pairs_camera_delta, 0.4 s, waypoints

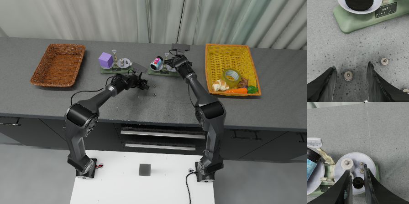R 127 -221 1017, 0 -26 97, 100 9 2, 13. L -63 -117 1026, 33 -15 93, 86 45 -23, 40. Camera 882, 2 -50 -86

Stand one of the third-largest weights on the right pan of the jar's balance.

R: position x=+6 y=-7 z=+4 rotation rx=-0.1 ry=+1.3 rz=-0.5 grip=-4 | L: position x=+0 y=-2 z=+1 rotation rx=+0.9 ry=+0.6 rz=+0.0 grip=-1
